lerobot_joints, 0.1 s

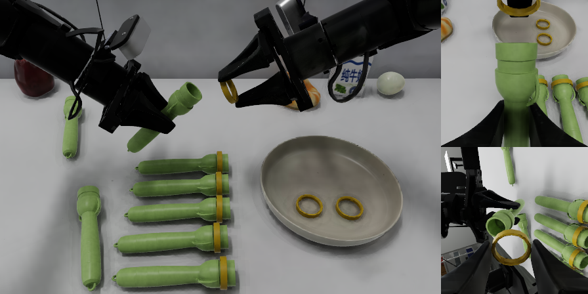R joints 14 122 -88 67 66 -19, 403 -35 171, 0 86 -50, -3 -50 -86, 38. L joints -11 124 -86 -60 62 113, 404 63 114, -2 -77 -63, -100 1 2, 19. Camera 10 -10 429, 73 -1 -68, 0 -100 1
{"right_j1.pos": 13.9, "right_j2.pos": 121.9, "right_j3.pos": -87.8, "right_j4.pos": 66.5, "right_j5.pos": 65.7, "right_j6.pos": -19.1, "right_grip.pos": 38, "left_j1.pos": -11.0, "left_j2.pos": 123.5, "left_j3.pos": -86.0, "left_j4.pos": -59.8, "left_j5.pos": 62.3, "left_j6.pos": 112.5, "left_grip.pos": 19}

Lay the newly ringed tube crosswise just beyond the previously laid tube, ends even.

{"right_j1.pos": 14.7, "right_j2.pos": 122.9, "right_j3.pos": -87.6, "right_j4.pos": 70.3, "right_j5.pos": 66.5, "right_j6.pos": -21.2, "right_grip.pos": 24, "left_j1.pos": -11.6, "left_j2.pos": 123.9, "left_j3.pos": -86.7, "left_j4.pos": -60.7, "left_j5.pos": 64.1, "left_j6.pos": 113.9, "left_grip.pos": 6}
